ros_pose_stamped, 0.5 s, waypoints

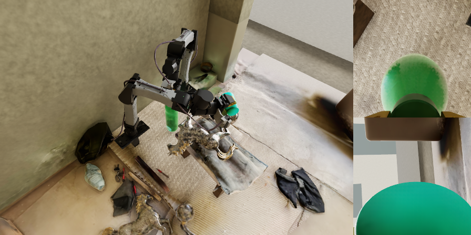R 415 99 477, 50 83 -25, -7 -25 -97, 63. L 94 24 386, 17 -34 -92, -90 -43 -1, 29. Camera 656 -494 1197, -42 42 -80, 71 71 0
right_pose: {position: {x: 0.4148, y: 0.0994, z: 0.4767}, orientation: {x: -0.769, y: 0.186, z: -0.183, w: 0.584}}
right_gripper: {position: 0.0631}
left_pose: {position: {x: 0.0942, y: 0.0239, z: 0.3860}, orientation: {x: 0.829, y: -0.524, z: 0.167, w: 0.102}}
left_gripper: {position: 0.0288}

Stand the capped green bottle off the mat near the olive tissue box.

right_pose: {position: {x: 0.4148, y: 0.0992, z: 0.4766}, orientation: {x: -0.769, y: 0.186, z: -0.183, w: 0.584}}
right_gripper: {position: 0.0225}
left_pose: {position: {x: 0.0938, y: 0.0224, z: 0.3926}, orientation: {x: 0.826, y: -0.524, z: 0.178, w: 0.109}}
left_gripper: {position: 0.0000}
